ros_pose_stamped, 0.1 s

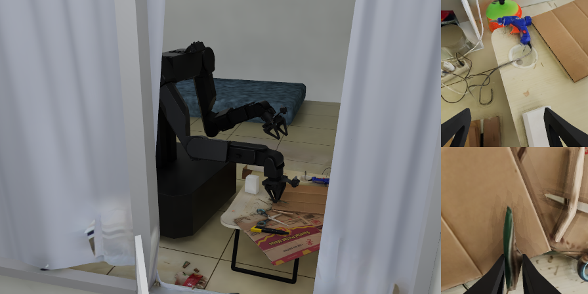R 660 -179 34, 11 -2 -99, -20 -98 0, 16. L 549 219 174, 69 -16 -71, -21 -98 1, 71. Base. Camera 1123 -1673 827, -40 85 -34, 90 43 0
right_pose: {position: {x: 0.6603, y: -0.1787, z: 0.0341}, orientation: {x: 0.993, y: -0.099, z: 0.057, w: 0.005}}
right_gripper: {position: 0.0163}
left_pose: {position: {x: 0.5493, y: 0.2189, z: 0.1736}, orientation: {x: 0.919, y: -0.098, z: 0.379, w: 0.044}}
left_gripper: {position: 0.0713}
base: {forward: 0.0000, left: 0.0000, turn_left: 0.000}

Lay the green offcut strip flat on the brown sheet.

right_pose: {position: {x: 0.6794, y: -0.1695, z: 0.0345}, orientation: {x: 0.997, y: -0.039, z: 0.059, w: 0.005}}
right_gripper: {position: 0.0126}
left_pose: {position: {x: 0.5492, y: 0.2187, z: 0.1734}, orientation: {x: 0.920, y: -0.098, z: 0.378, w: 0.044}}
left_gripper: {position: 0.0719}
